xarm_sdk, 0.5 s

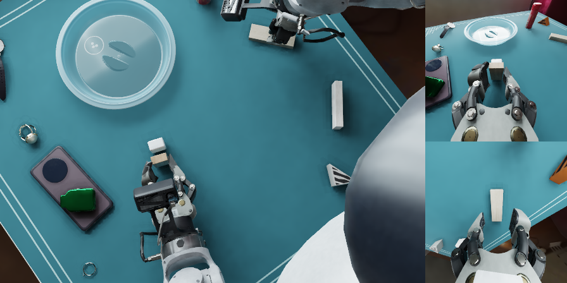R 434 -224 55, 16 14 -98, 67 -75 1, 56. L 345 106 51, 91 -32 -26, -33 -94 0, 29. Camera 197 97 1015, 13 -10 -99, -59 -81 0
right.set_servo_cartesian([433.7, -223.5, 55.3, 179.7, -12.3, 41.9])
right.set_gripper_position(396)
left.set_servo_cartesian([345.1, 105.9, 50.6, -179.4, -74.8, -19.7])
left.set_gripper_position(202)

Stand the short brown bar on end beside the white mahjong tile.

right.set_servo_cartesian([432.4, -222.8, 34.7, 179.7, -12.3, 41.9])
right.set_gripper_position(403)
left.set_servo_cartesian([344.7, 106.7, 47.9, -179.3, -75.4, -19.4])
left.set_gripper_position(0)
